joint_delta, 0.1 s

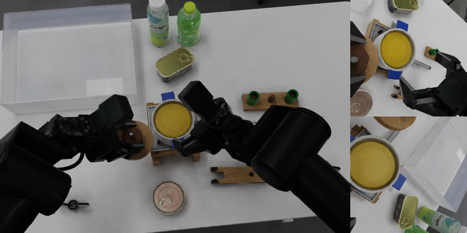R joints -40 -27 44 -103 -46 71 -3, 511 -30 158, 45 44 -78, 73 -68 3, 106. L joints -30 36 -36 -111 4 58 -54, 474 96 182, 23 -60 -76, -94 -34 -1, 45. Camera 217 14 1034, 33 -1 -94, -3 -100 0

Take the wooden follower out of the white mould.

R523590445540502524420501 L589538524530504394525483
